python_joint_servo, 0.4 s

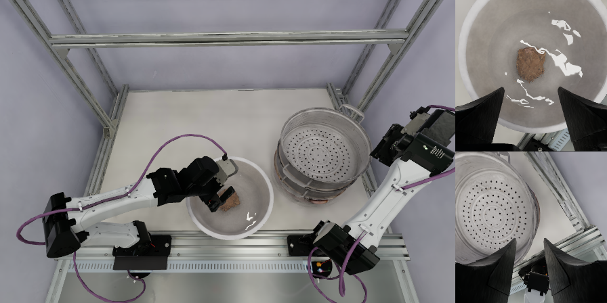R joints -44 65 88 -74 -14 -4, 194 -440 315, 60 -24 -76, -52 -84 -15, 40. L joints -63 68 52 -33 -5 -5, 151 39 159, 37 -54 -76, -83 -56 0, 84. Camera -165 -16 953, 51 2 -86, 1 -100 -2
right.servo_j([-0.771, 1.135, 1.530, -1.299, -0.243, -0.077])
right.gripper.move(0.040)
left.servo_j([-1.102, 1.183, 0.909, -0.579, -0.079, -0.088])
left.gripper.move(0.084)

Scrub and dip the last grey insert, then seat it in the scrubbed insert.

right.servo_j([-0.775, 1.138, 1.551, -1.320, -0.264, -0.094])
